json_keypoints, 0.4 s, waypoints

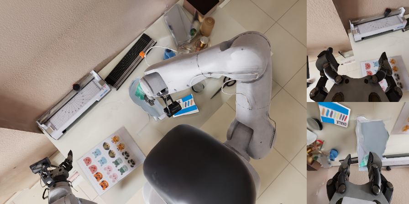R 353 -154 209, 0 1 -100, 14 99 1, 49. L 460 338 186, 79 -22 -58, -27 -96 1, 121. Camera 187 18 1236, 15 -14 -98, -70 -72 0
{"right": {"points": [353.5, -155.2, 329.3, 348.3, -188.7, 209.1, 358.0, -120.0, 209.5]}, "left": {"points": [365.7, 364.6, 254.8, 441.2, 269.9, 186.4, 478.7, 405.4, 184.8]}}

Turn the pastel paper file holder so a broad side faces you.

{"right": {"points": [354.7, -155.6, 303.2, 350.3, -190.0, 183.2, 360.0, -121.4, 183.2]}}
